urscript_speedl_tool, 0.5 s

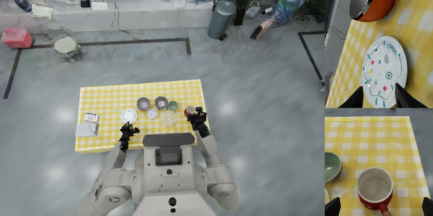R 258 1174 405, -3 59 80, 100 0 4, 89. L -258 1291 346, 9 44 89, 41 80 -44, 35. Camera 1361, 1 94 35, 100 -1 0

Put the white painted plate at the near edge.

speedl(in_tool([0.000, 0.000, 0.000, 0.00, 0.00, 0.00]), a=5) # right
rq_move(2) # right
speedl(in_tool([-0.035, 0.048, 0.003, -0.10, 0.00, 0.58]), a=5) # left
rq_move(187) # left
